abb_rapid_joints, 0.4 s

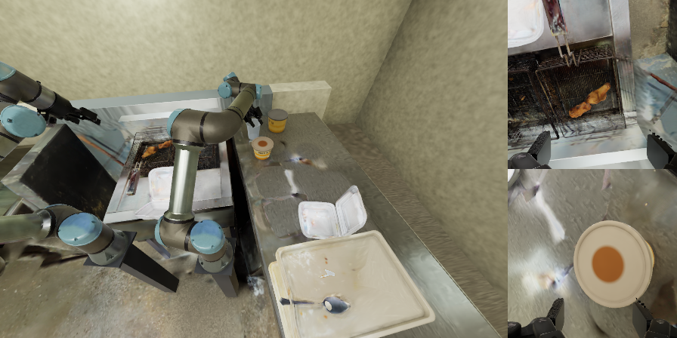R joints 80 -47 52 -85 -125 21, 721 -396 212, -25 -53 -81, 37 72 -58, 67. L joints 72 -127 111 -103 -81 -15, 372 311 434, 50 1 -87, -2 100 0, 87. Camera -270 -431 898, 67 4 -74, 6 -100 0
T_ROB_R: MoveAbsJ [79.7,-47.1,52.1,-84.6,-124.6,20.7], vmax, fine, tool0;
T_ROB_R: g_MoveTo 66.6;
T_ROB_L: MoveAbsJ [72.4,-127.2,111.2,-103.0,-81.2,-15.4], vmax, fine, tool0;
T_ROB_L: g_MoveTo 87.1;

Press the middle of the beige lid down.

T_ROB_R: MoveAbsJ [80.1,-46.0,49.4,-82.4,-124.7,21.2], vmax, fine, tool0;
T_ROB_R: g_MoveTo 87.6;
